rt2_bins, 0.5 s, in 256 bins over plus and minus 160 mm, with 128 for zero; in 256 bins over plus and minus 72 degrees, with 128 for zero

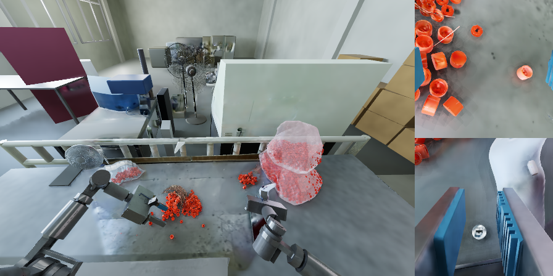R 431 -261 62, 68 -19 -71, -27 -96 0, 19. L 346 194 66, -11 -74 -67, -93 -17 34, 74. Base. Camera 55 -1 727, 80 0 -61, 1 -100 0

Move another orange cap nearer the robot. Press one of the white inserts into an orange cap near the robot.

0 129 129 122 128 128 128 191 127 128 127 128 128 128 0 128 128 128
